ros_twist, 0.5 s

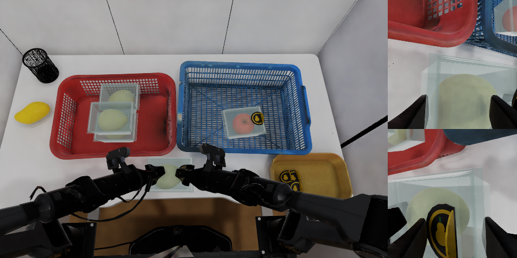R 158 -31 137, 32 59 -74, -6 -77 -64, 50. L 167 65 134, 39 -59 -71, 0 -77 64, 54. Camera -21 -21 902, 39 -4 -92, -3 -100 3

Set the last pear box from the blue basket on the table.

right_twist: {linear: {x: 0.000, y: -0.005, z: -0.098}, angular: {x: 0.00, y: 0.00, z: 0.01}}
right_gripper: {position: 0.046}
left_twist: {linear: {x: 0.002, y: 0.006, z: -0.098}, angular: {x: 0.00, y: 0.00, z: 0.00}}
left_gripper: {position: 0.050}
